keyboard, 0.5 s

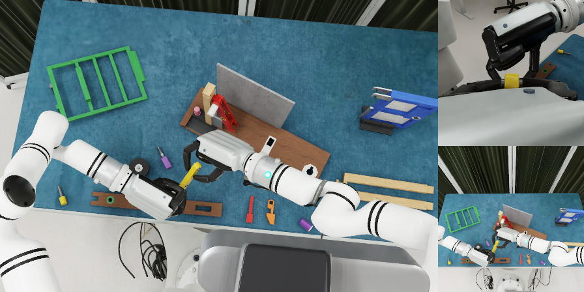R -59 862 123, -66 52 -54, -63 2 78, 11, tips -9 84 130, -7 120 136, -15 90 84, -33 89 79, -52 94 76. L -86 936 100, 62 68 39, 58 -6 -81, 12, tips -7 75 133, -5 112 139, 6 84 87, 23 85 82, 42 91 79. Camera 1118, 0 98 21, 100 0 0

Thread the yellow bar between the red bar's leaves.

R> x11 L> a6 r7 s3 z18 thumb 0 -5 2 index 0 4 2
